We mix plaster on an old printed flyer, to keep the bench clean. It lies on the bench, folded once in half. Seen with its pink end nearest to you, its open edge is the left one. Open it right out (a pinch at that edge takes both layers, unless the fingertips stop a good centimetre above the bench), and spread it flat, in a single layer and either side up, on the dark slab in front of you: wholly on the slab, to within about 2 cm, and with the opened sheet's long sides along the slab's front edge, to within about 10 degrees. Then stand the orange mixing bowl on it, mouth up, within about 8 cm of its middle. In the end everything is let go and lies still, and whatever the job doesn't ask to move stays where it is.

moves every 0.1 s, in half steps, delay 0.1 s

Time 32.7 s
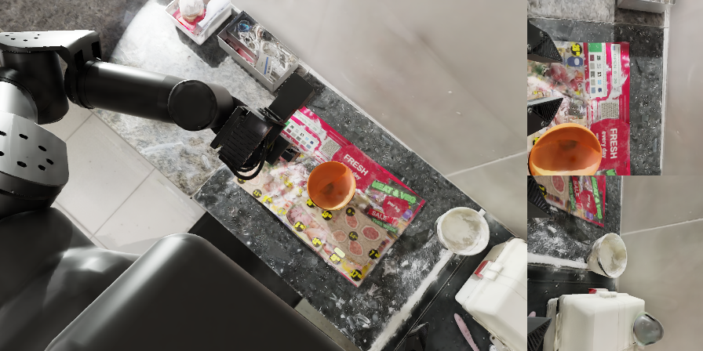C580 R593694199546556569582504443103e501618109 L510698298530594519572491431042e409631305

L487498510
hold
hold
hold
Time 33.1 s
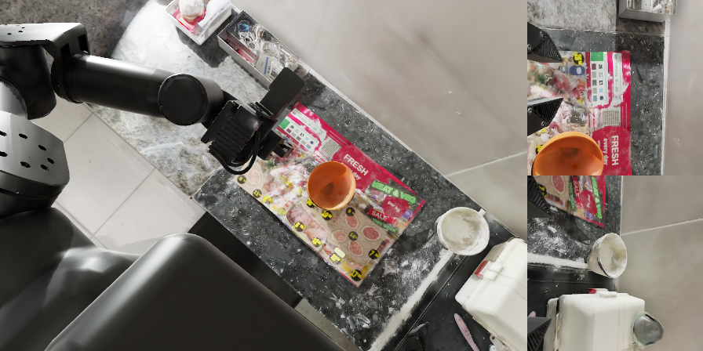C580 R593694199546556569582504443103e501618109 L507698300529594520572492432042e406628306

hold
hold
hold
hold
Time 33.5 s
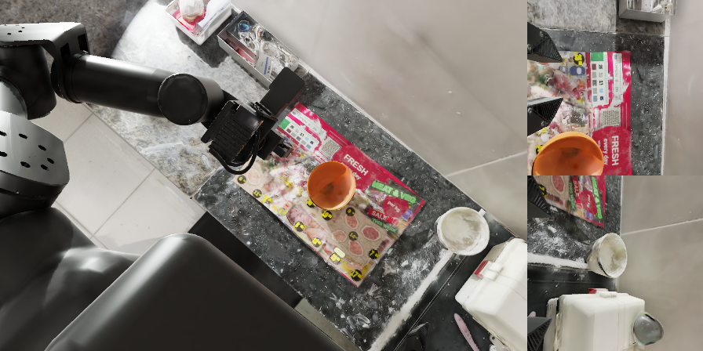C580 R593694199546556569582504443103e501618109 L507698300529594520572492432042e406628306

hold
hold
hold
hold
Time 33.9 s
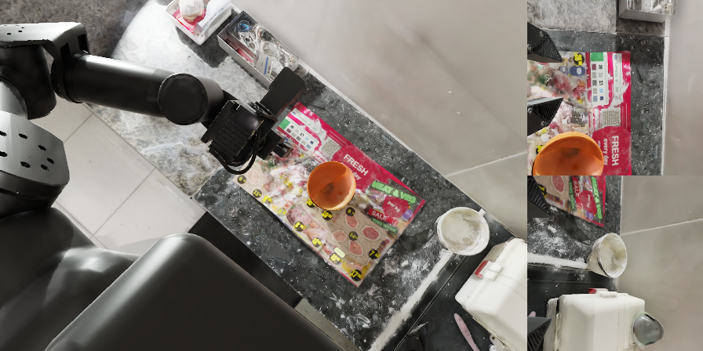C580 R593694199546556569582504443103e501618109 L507698300529594520572492432042e406628306

hold
hold
hold
hold
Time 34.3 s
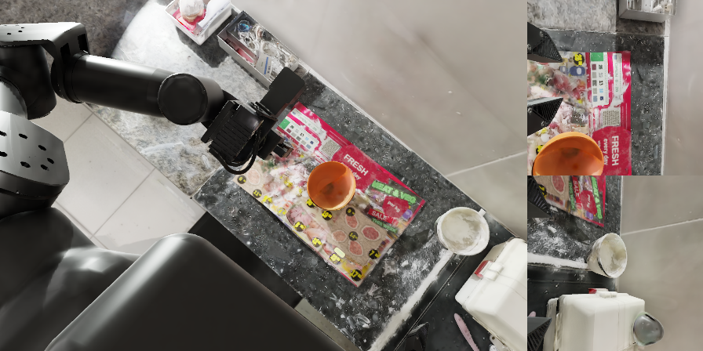C580 R593694199546556569582504443103e501618109 L507698300529594520572492432042e406628306

done
